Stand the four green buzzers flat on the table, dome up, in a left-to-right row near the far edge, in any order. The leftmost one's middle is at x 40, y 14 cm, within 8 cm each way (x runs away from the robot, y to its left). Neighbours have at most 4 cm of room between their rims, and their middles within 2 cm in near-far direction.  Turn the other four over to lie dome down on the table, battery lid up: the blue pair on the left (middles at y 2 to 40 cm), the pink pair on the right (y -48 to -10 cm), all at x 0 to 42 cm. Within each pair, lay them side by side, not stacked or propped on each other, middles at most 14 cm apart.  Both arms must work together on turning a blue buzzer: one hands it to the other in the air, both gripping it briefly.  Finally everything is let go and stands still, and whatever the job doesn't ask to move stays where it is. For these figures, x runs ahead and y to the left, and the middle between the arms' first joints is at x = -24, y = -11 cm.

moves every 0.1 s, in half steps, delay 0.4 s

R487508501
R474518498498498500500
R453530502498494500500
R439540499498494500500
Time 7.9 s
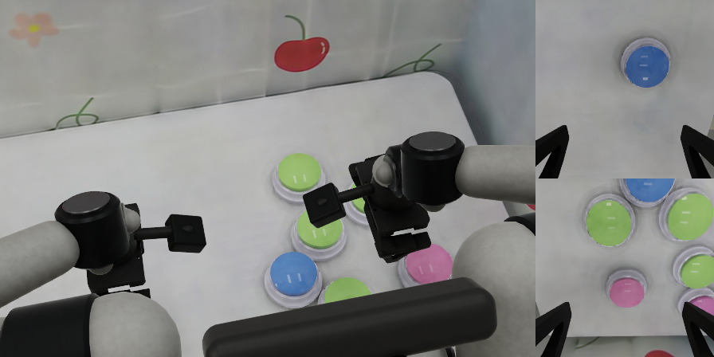C556 R538731387498600503476497597089e605646346 L454732368501600500520500402089e410646304

R457530493496496499500e463520537
R455528492496494499500e460516536
R446528505
R448522505500496500500
R446526497498494500500
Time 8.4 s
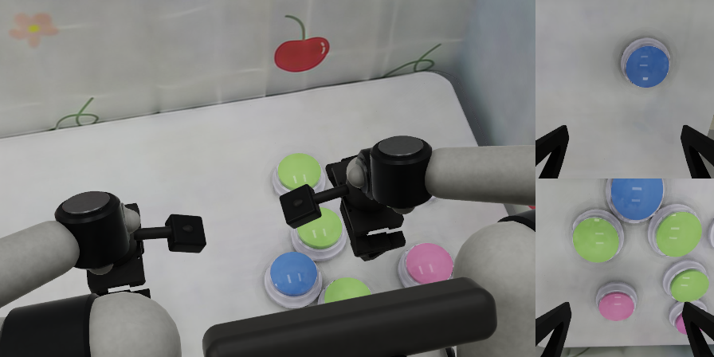C556 R529736388498600503475497597089e599652353 L454732368501600500520500402090e410646304

R447538501498494498500
R456534495496494499500
R459534489496496501500
R468538495
R470538496498498498500
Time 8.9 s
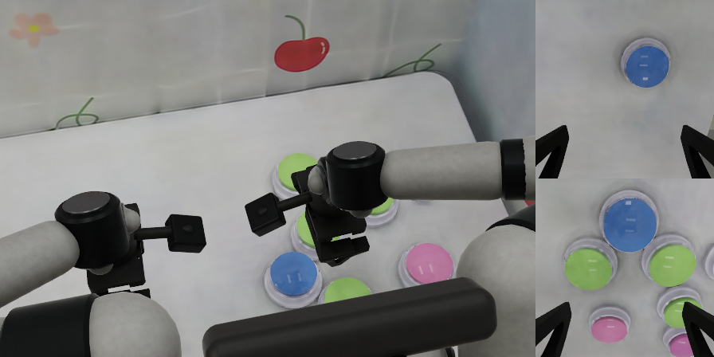C556 R517743391500600503472497596089e589659361 L454732368501600500520500402090e410646304

R477532493
R491532494
R499532494
R499528494
R493518492
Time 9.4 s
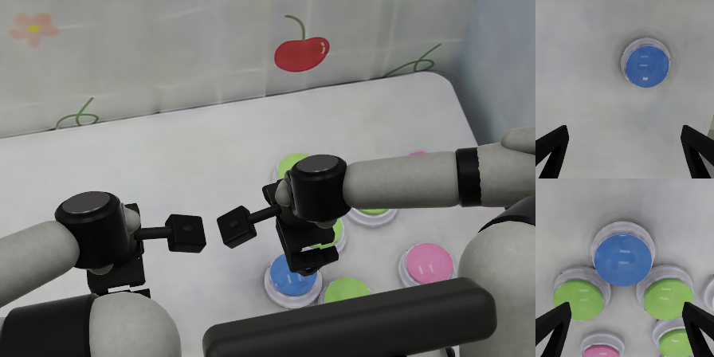C556 R510750391500600501471499596089e582666365 L454732368501600500520500402090e410646304

R495514493
R495514493
R497516495
R495518493
R495518493
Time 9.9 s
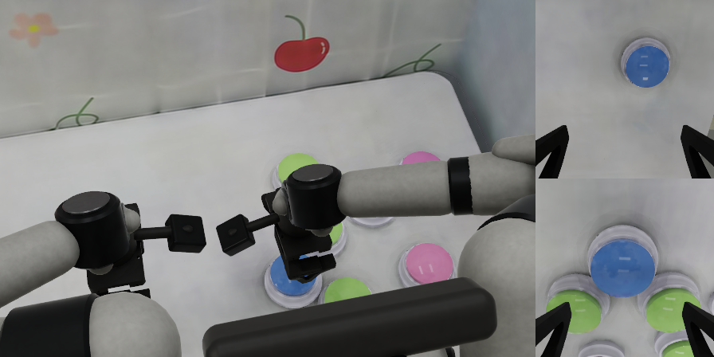C556 R510755390501600501471499596089e581669365 L454732368501600500520500402090e410646304

R495516493
R495510493
R497506495
R495504495
R497504495
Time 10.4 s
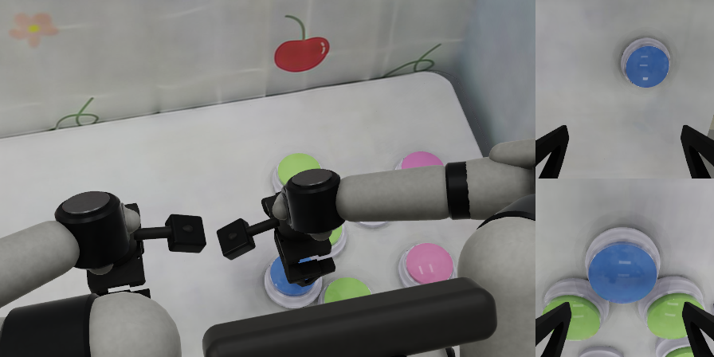C556 R510758390501600501471499596089e580671365 L454732368501600500520500402090e410646304

R497504495
R497504495
R497504495
R498502498
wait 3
R498516500 L498502500499496494500
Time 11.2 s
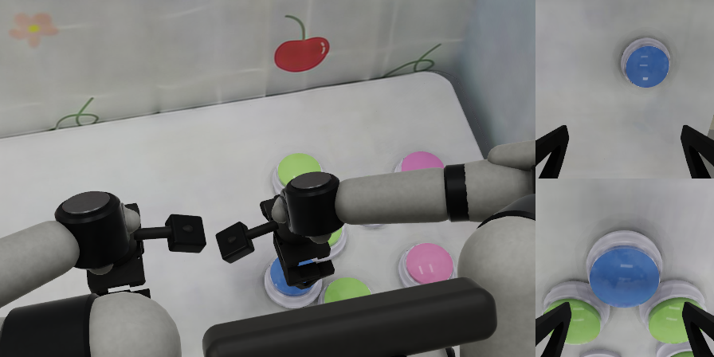C556 R510759390501600501470499596089e580672365 L454732368501600500520500402090e410646304

R496530499 L496504501497494485500
R497542497 L491506502495488474500
R497544495 L486510497494482470500
R497540497 L487510495493480468500e499480477
R497534497 L491510494493482466500e502480482
R496522499 L487504501495482468500
R498514500 L489502506495482468500
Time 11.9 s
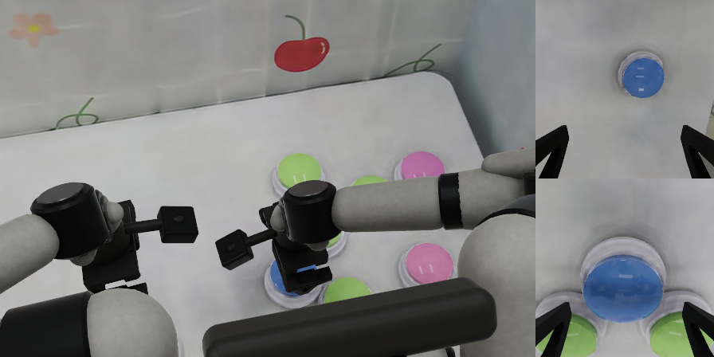C556 R510765390501600501470499595089e579675365 L455732368515599498524495403090e409646301

R498506502 L489506502493482466500
L491510494491482465500
R497500503500500502460 L491508494491482465500
R499498504500500502460 L493506494493482466500
R500486502500500500460 L495506495493484466500
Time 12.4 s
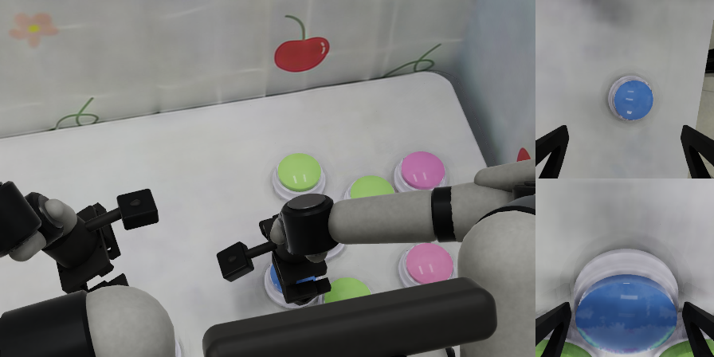C556 R510772389501600501470499595089e577680364 L453734368545589498535480408090e408643297

R496472501500500500460 L493506496491484465500
R475458501498500510460 L493506496491484463500
R460448504497500516490 L495506497493484464500
R450452504492500527490 L497506497493484466500
R440458502489498534490 L494506499493482466500
